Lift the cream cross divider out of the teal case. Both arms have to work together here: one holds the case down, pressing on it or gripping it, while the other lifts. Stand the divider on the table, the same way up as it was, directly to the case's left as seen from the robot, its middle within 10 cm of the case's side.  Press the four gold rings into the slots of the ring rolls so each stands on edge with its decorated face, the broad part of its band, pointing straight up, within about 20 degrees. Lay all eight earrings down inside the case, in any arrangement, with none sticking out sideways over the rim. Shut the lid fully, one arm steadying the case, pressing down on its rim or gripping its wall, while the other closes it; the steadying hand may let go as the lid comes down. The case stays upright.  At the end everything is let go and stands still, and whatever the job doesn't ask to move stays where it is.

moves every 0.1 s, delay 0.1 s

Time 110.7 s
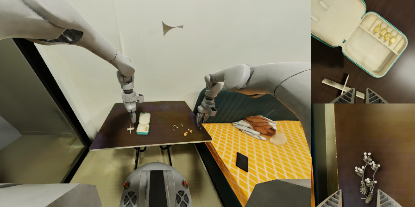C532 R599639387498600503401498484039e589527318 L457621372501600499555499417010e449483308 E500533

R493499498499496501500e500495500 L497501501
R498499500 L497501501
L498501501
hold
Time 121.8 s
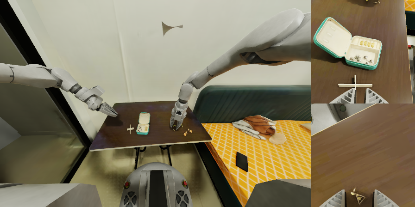C532 R546636371493600505408491538032e590503313 L430602369560579512520499402010e388498279 E500533

R550500498498508494500e524506490
R547502498499507495500e526511490
R533508498499505498500
R521512497
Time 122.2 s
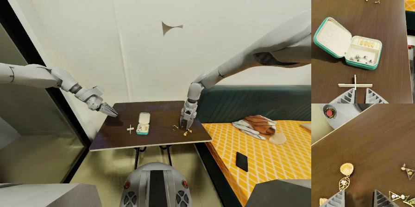C532 R561637370498600504411497545032e596504311 L430602369560579512520499402010e388498279 E500533

R511508499
R503503500e505506499
Re504504499
hold
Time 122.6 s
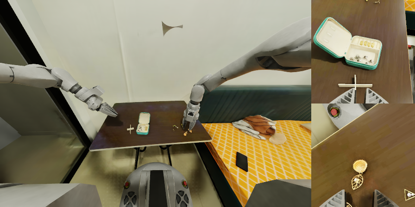C532 R564639370498600503411497546032e599506310 L430602369560579512520499402010e388498279 E500533

hold
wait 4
R496502493500498499500
R491505485501497499500
R487506481501496500500
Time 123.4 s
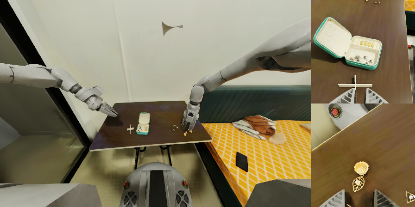C532 R562641366499600504410498543032e599506310 L430602369560579512520499402010e388498279 E500533

R489505481500496500500e507500495
R494507489e508508497
R498511495
R500511496
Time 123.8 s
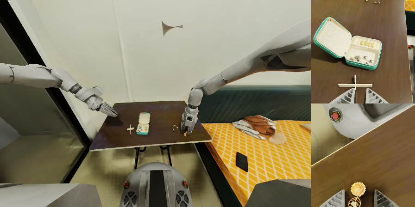C532 R560644363500600504409498541032e601507309 L430602369560579512520499402010e388498279 E500533

R499507499
R499504501
R499503501
R498501500e504506499
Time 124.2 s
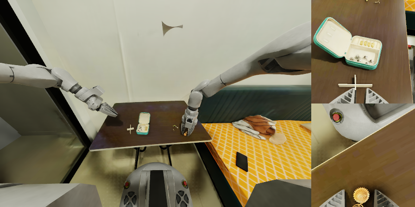C532 R560645363500600504409498541032e601509310 L430602369560579512520499402010e388498279 E500533

R498500500e504505498
R500501497
R500501497
hold
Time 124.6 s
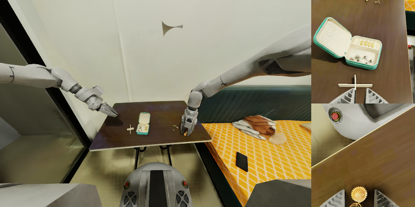C532 R560646363500600504409498541032e602510309 L430602369560579512520499402010e388498279 E500533

hold
R499500500500500500495
R499500500500500500495
R500500500500500500492
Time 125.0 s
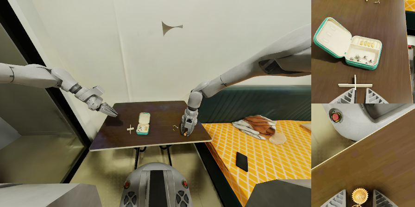C532 R560646363499600504409498541026e602510309 L430602369560579512520499402010e388498279 E500533

R500500500500500500492
R500500500500500500492
R500500500500500500492
R500500500500500500492
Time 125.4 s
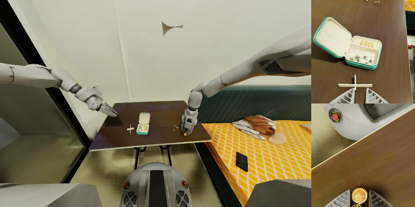C532 R560646363499600504409498541018e602510309 L430602369560579512520499402010e388498279 E500533

R500500500500500500492
R500500500500500500495
R500500500500500500506
hold
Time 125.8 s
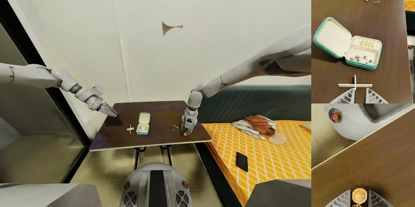C532 R560646363499600504409498541018e602510309 L430602369560579512520499402010e388498279 E500533

hold
R500497500
R500493501
R500481501
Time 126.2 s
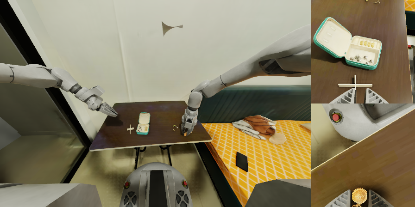C532 R560645363500600503409498541018e602509309 L430602369560579512520499402010e388498279 E500533

R498472501
R494473503
R491479503
R490485502
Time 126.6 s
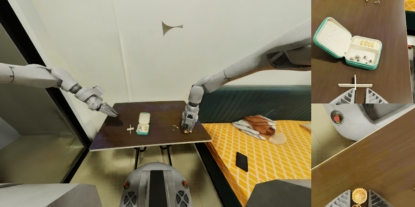C532 R558636363500600503409498541018e602505308 L430602369560579512520499402010e388498279 E500533

R491489502
R495494502
R498497501
R499498501
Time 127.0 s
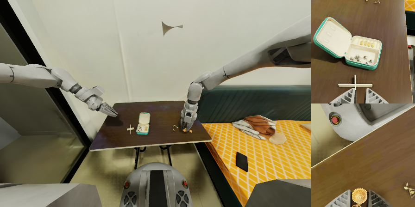C532 R557634363499600504409498541018e601503308 L430602369560579512520499402010e388498280 E500533

R499498501
R499498501
R499498501
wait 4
R478499501501495499500
R456499502502490499500
R446502499502488498500
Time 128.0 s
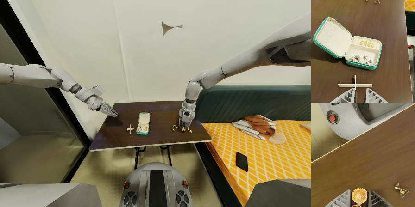C532 R548632365500600506406498534018e596503310 L430602369560579512520499402010e388498279 E500533

R447504498502489498500
R447503498501489498500
R448503499501488497500
R448503501502488497500
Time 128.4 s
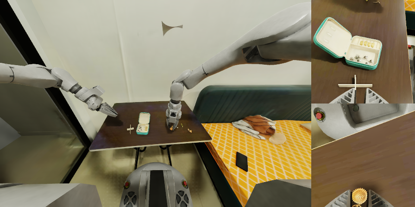C532 R526632365501600509402499519018e582504316 L430602369560579512520499402010e388498279 E500533

R446503499502488498500
R447503499502488498500
R447503500502488498500
R447503500502488498500
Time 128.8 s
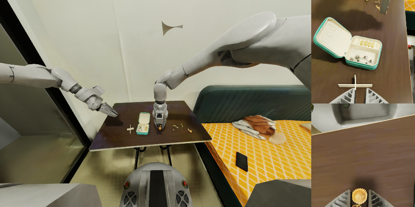C532 R504631365502599512400501503018e566507320 L430602369560579512520499402010e388498279 E500533

R447504500502488498500
R448504500502489497500
R448504500502489497500
R456507500504493497500
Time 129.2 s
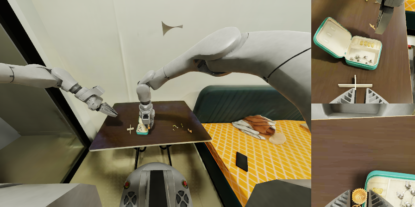C532 R483631366503599516401505487018e550514321 L430602369560579512520499402010e388498279 E500533

R464510500506497497500
R480514501505499498500
R493517501
R501516503e503520502
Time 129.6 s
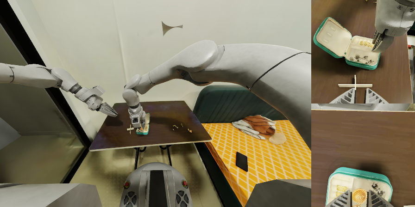C532 R474636365505597522401508485018e540521319 L430602369560579512520499402010e388498279 E500533

R501513503e505520503
R502510500
R502505500
R501501501
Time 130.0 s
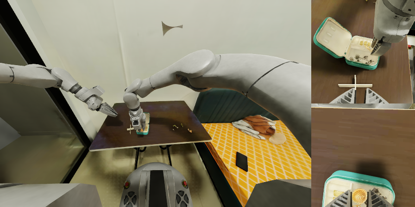C532 R474639366505597522402508485018e540525320 L430602369560579512520499402010e388498279 E500533

hold
hold
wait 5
R500500500500500500514
R500500500500500500505
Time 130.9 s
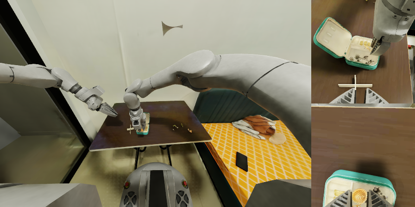C532 R474639366505597522401508485022e540526320 L430602369560579512520499402010e388498279 E500533

hold
hold
hold
hold
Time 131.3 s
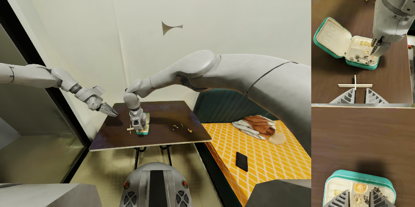C532 R474639366505597522401508485023e541524320 L430602369560579512520499402010e388498279 E500533

hold
R499492499
R498485497
R522488501498494500500
R547494505497489500500
R561497508497488500500
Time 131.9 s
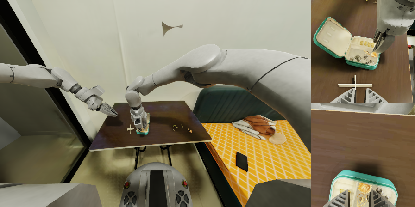C532 R482636366503598520403508476023e548520321 L430602368560579512520499402010e388498279 E500533

R560497507496488500500
R559497507496487500500
R559498506496487500500
R560498504495488500500
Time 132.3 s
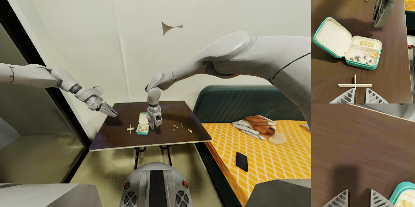C532 R508636369499599515411506455023e567514322 L430602369560579512520499402010e388498279 E500533

R560498504495488500500
R559498504495488500500
R559499503495488500500
R560499504495489500500
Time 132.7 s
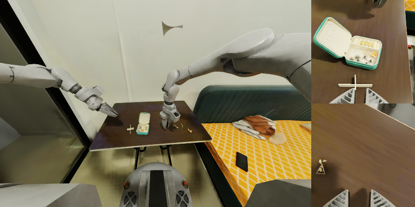C532 R529636372498600510420504440023e579514320 L430602369560579512520499402010e388498279 E500533

R559499503495489500500
R556499502495489501500
R555500501495489501500
R553502500495490501500
